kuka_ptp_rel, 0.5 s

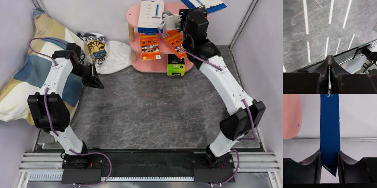R joints 25 95 104 -11 34 -89, 479 -218 475, 99 -14 -3, 2 -1 100, 26. L joints 1 101 91 -70 30 -13, 326 220 182, 16 -51 -84, 14 -84 53, 0. Camera -175 -3 944, 51 3 -86, 0 -100 -3

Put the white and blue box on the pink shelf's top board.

R: PTP_REL {A1 -0.03, A2 -0.06, A3 0.11, A4 -0.16, A5 -0.05, A6 0.00}
R: GRIP(0.0)
